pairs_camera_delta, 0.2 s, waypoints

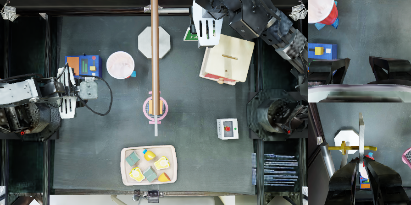R 109 -199 568, -3 2 100, 2 100 -2, 5. L -238 -27 711, 26 2 96, 7 100 -4, 32. Camera 861, 0 -4 -100

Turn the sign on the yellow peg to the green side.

R: position x=+0 y=+1 z=-1 rotation rx=+0.0 ry=-0.3 rz=+0.0 grip=+22 | L: position x=+0 y=+0 z=+0 grip=-1
